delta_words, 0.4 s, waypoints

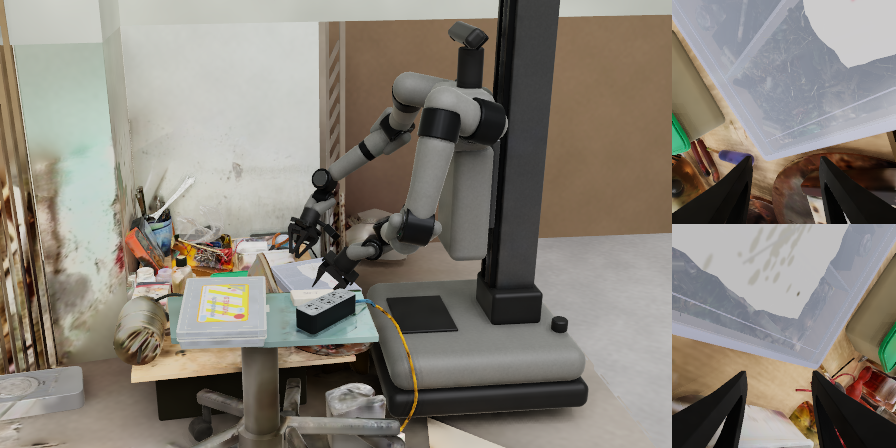R -120 877 2161, -38 78 -50, -36 -62 -70, 41. L -38 880 1907, -60 79 10, 75 61 -26, 42. Camera 946, 0 34 94, 100 0 0

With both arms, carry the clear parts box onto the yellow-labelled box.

R right 3 down 19 away 1 ccw 1 tipright 1 open 1 L down 18 near 2 cw 1 close 1
